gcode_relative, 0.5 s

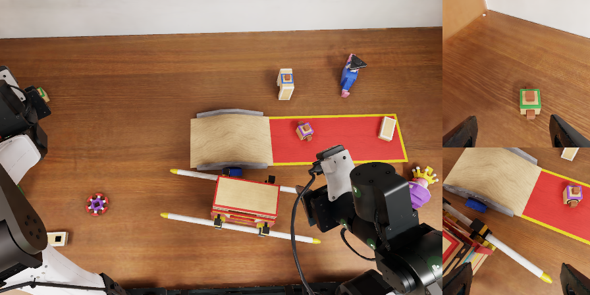R 214 -156 206, 61 26 -75, 39 -92 0, 65. L 470 503 129, 72 48 -49, 53 -85 -5, 54. Camera 66 30 793, 36 -1 -93, -3 -100 0

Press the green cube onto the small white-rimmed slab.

T1 G91 G1 X0.0 Y0.0 Z0.0 A0.0 B0.0 C0.0 S65.5
T2 G91 G1 X22.1 Y13.0 Z-61.4 A-0.4 B-0.3 C0.1 S53.4
